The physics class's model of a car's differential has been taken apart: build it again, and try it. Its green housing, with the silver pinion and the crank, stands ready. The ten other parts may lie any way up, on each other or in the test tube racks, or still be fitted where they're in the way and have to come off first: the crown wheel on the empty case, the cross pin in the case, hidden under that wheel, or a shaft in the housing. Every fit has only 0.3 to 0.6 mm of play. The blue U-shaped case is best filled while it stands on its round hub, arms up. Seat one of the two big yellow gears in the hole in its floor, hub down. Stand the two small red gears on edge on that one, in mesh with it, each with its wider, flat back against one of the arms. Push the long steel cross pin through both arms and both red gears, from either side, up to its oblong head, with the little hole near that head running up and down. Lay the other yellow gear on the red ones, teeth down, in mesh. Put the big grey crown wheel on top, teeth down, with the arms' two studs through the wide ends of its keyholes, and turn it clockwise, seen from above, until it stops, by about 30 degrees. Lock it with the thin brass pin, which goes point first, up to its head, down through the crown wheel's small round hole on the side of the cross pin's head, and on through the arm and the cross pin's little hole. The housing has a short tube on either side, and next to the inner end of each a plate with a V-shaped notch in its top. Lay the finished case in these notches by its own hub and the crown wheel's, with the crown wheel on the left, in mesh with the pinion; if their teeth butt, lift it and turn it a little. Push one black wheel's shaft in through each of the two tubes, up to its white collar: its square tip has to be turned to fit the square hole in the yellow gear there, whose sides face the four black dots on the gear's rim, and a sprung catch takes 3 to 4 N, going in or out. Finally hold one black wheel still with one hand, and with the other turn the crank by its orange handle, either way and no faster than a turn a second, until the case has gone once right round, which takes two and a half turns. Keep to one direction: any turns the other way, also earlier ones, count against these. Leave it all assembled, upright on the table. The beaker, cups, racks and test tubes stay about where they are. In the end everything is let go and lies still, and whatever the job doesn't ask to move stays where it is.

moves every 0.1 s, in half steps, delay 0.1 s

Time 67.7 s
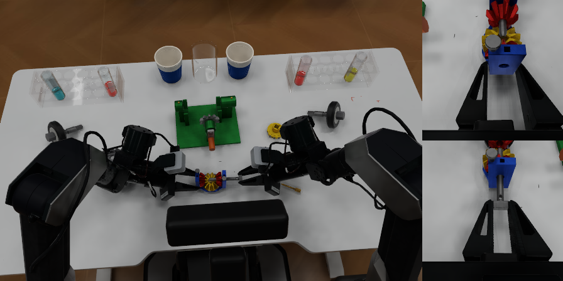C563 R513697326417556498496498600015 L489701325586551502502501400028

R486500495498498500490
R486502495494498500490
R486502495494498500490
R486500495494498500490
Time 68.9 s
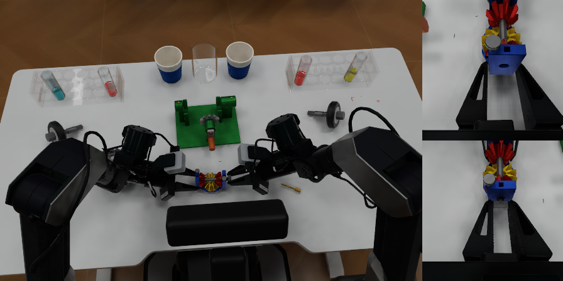C563 R507697326418556495496504600015 L489701325586551502502500400028

R486498495510498501490
R490498495506498500490
R492498493
R492498495
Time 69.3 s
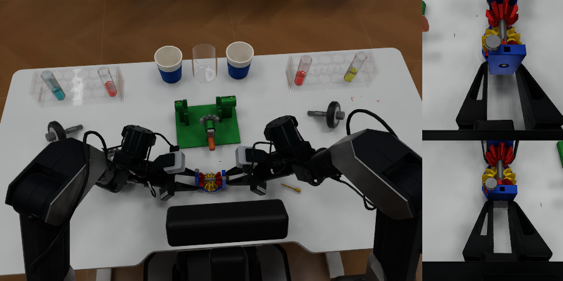C563 R506697326418557497496499600015 L489701325586551502503500400028

R492498495
R492498493
R494500494
R494500496
R494500496
R494500496
R494498496500498502514
R494498496500498502508
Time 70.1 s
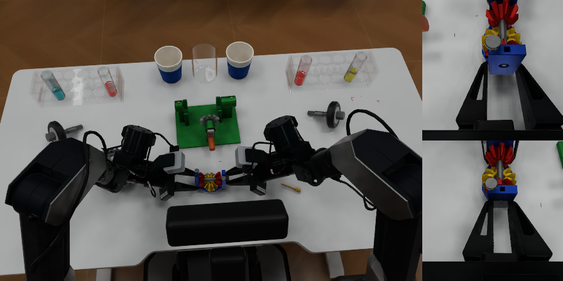C563 R505697326418557498496499600016 L489701325586550502503500400028

R494498496500498500505
R494498496
R496498496
R496498498
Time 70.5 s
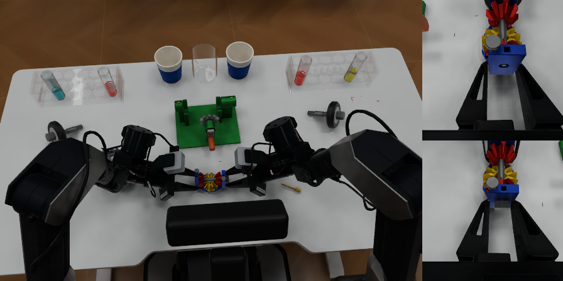C563 R505697326418557497496499600023 L488701325586551502502500400028

R496498498
R496498498
R496498498
R496498498
R514488499
R530476500
R538468523498516496500
R539468545495532488500 L496500502
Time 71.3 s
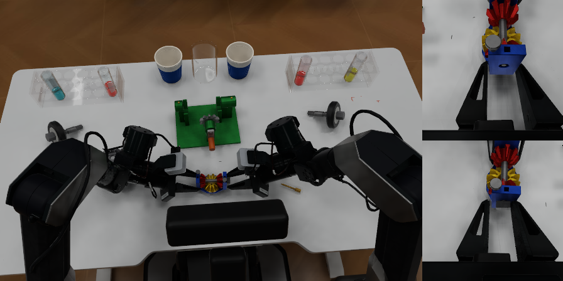C563 R507695324418557495495501600023 L489701324586551501501500400028

R541480571492548479512 L496500504
R546492584486560475512 L496500504
R565498597482578471507 L496500504
R578500604482590469500
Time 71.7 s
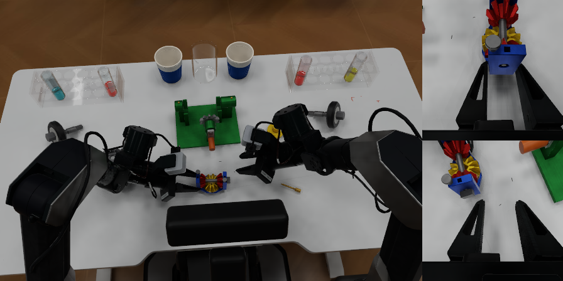C563 R515693337431570516531509595034 L489701324586551501502500400028

R587494599488590471500
R591492589490588475500
R583500571493574481500
R572504558497560484500
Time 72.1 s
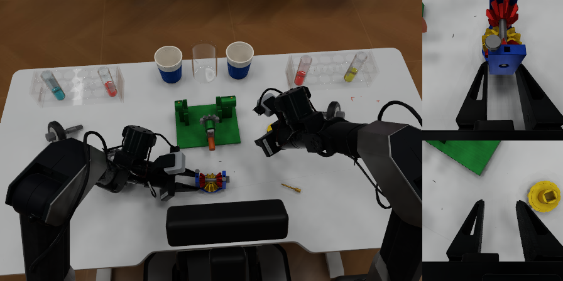C563 R530693354464583542582507557035 L489701325586551502502500400028

R557512539497544486500
R546516530497534490500
R531510516498520494500
R521504510500508496500
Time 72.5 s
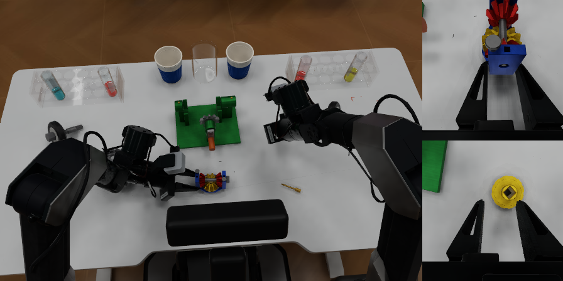C563 R538695360482586548594501533035 L489701325586551502502500400028

R517498507
R516498505
R516498505
R516498505
R512498505
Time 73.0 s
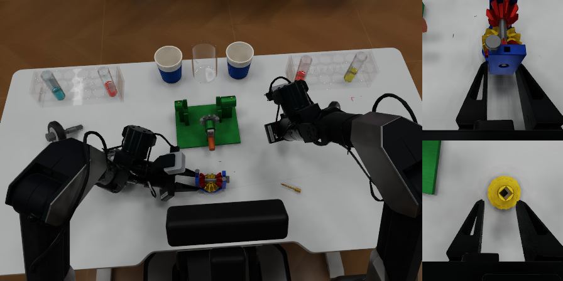C563 R539696361484586548595500531035 L489701325586551502502500400028

R508498503
R504498500
hold
hold
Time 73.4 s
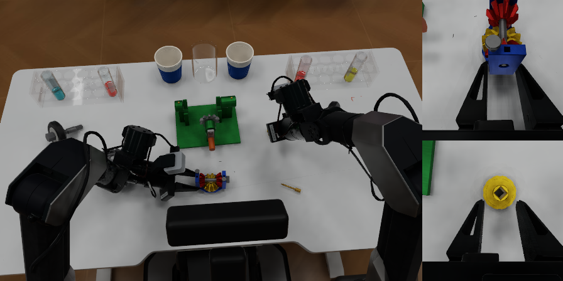C563 R540696361485586548595500530035 L489701325586551502502500400028

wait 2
R500512506
R499524512
R497532516
R497538514
R497528510
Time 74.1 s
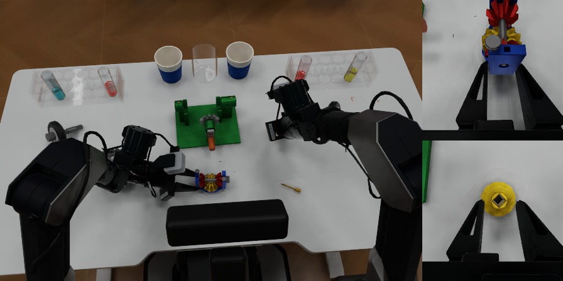C563 R540698364485586549596500529035 L489701325586551502502500400028

R498520506
R498510502
R500506500
R500504500
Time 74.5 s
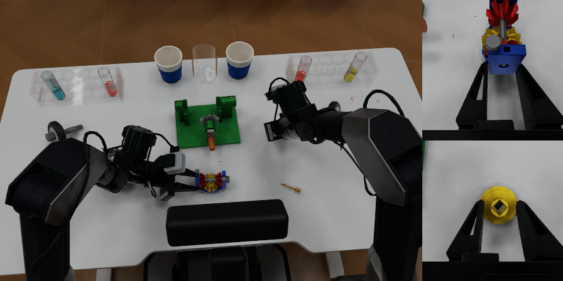C563 R540701365485586549596500529035 L489701325586551502502500400028

R500504500
R500504500
R500506500
R498504500
R498504498
hold
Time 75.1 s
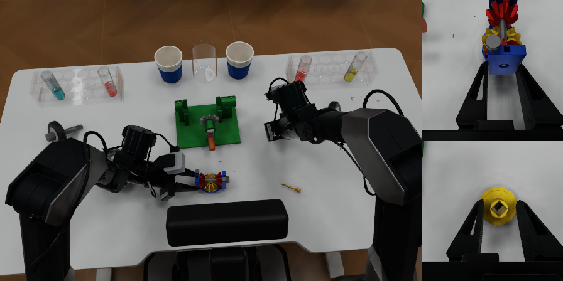C563 R540701365486586549596499529035 L489701325586551502502500400028

R500502498500500500464
R498500498500500500464
R498500500500500500479
R500500500500500500481
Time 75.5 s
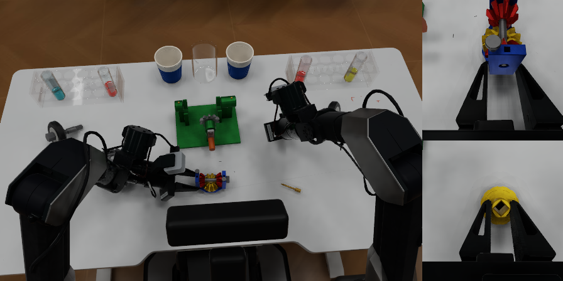C563 R540702365485586549596500529019 L489701325586551502502500400028

R500500500500500500481
R500500500500500500481
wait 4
R498480500
R498460500
R473452490500482500490
R447450482502468500490
R415448457502448502490
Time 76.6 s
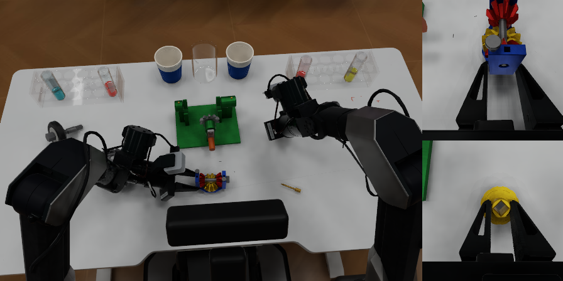C563 R539698364485588546594499533019 L489701325586551502502500400028

R396446438502432502490
R390436421504426502490
R390434413504424504490
R399438406504424506490
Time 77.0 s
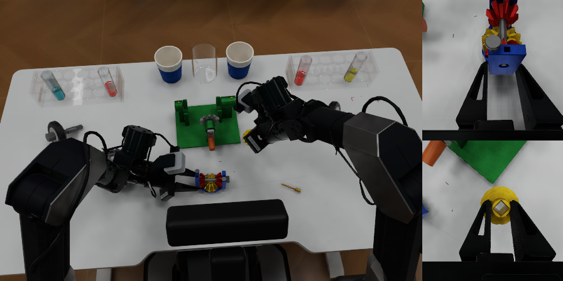C563 R518688350464588533566499575019 L489701325586551502502500400028

R407446405504426506490
R426464416504440504490
R439480429502452504490
R454510446498462500490
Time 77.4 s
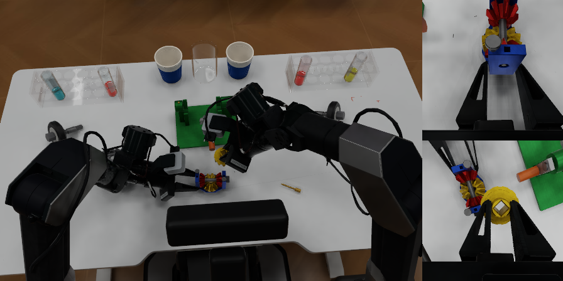C563 R502679333450586513524498597019 L489701325586551502502500400028

R459532459496470498490
R474544476496482498490
R487538487498492500490
R496520496
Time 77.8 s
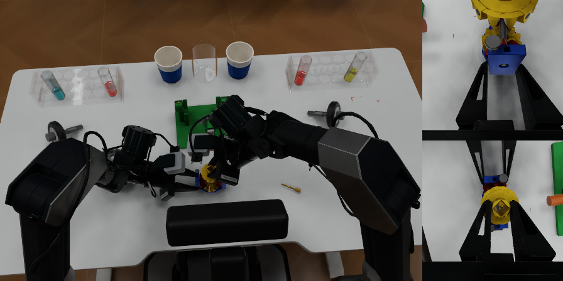C563 R495685326450587503507500600019 L489701325586551502502500400028

R498504496
R496498498
R496496498
R498496498
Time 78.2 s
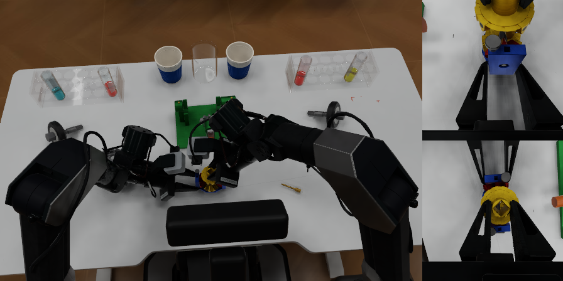C563 R495687326450587502506501600019 L489701325586551502502500400028

R498496498
R498496498
R498496500
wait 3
R502502500502500502490
R502504500504500504490
R504508500
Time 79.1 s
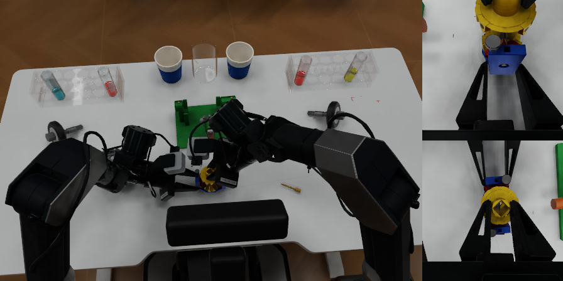C563 R495687325449586503505500600019 L489701325586551502502500400028

R504510500
R502510502
R502510502
R502510502
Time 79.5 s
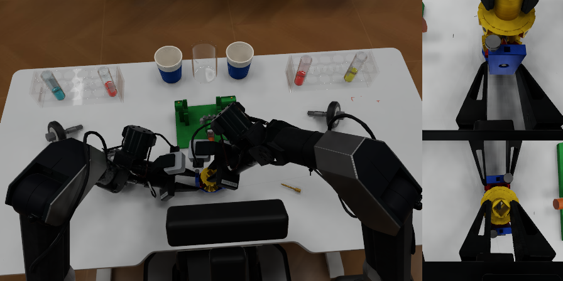C563 R495688325448585504505499600019 L489701325586551502502500400028

R502512500
R502512500
R502510502
R502508502
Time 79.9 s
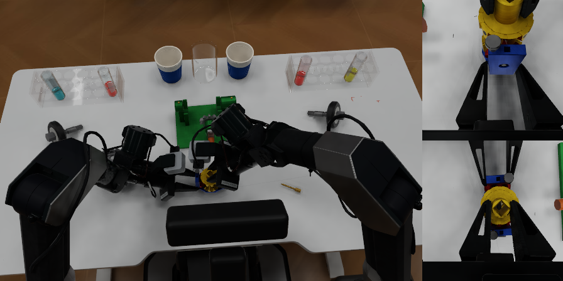C563 R495689325448585504505499600019 L489701325586551502502500400028

R502506502
R502506502
R502506502
R500506502
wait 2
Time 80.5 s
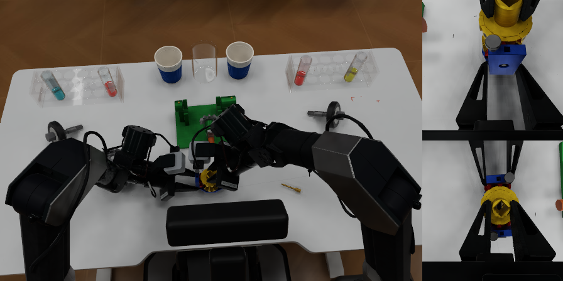C563 R495690325448585504505499600019 L489701325586551502502500400028

hold
R500502500498500500514
R500500500498500500508
R502502500498500498505
hold
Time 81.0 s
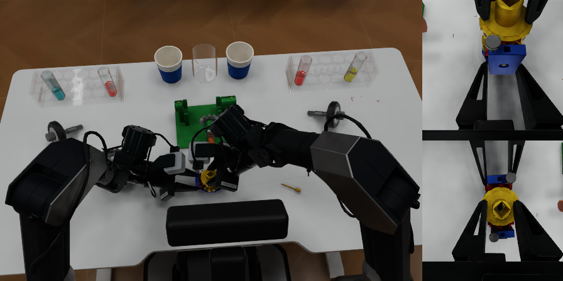C563 R495690325448585503505500600028 L489701325586551502502500400028

hold
hold
hold
L500500500500500500514
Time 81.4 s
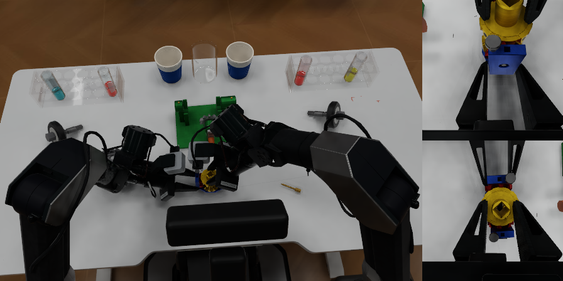C563 R495690325448585503505500600027 L489701325586551502502500400028

L500500500500500500512
L500500500500500500509
L504498496
L504498496
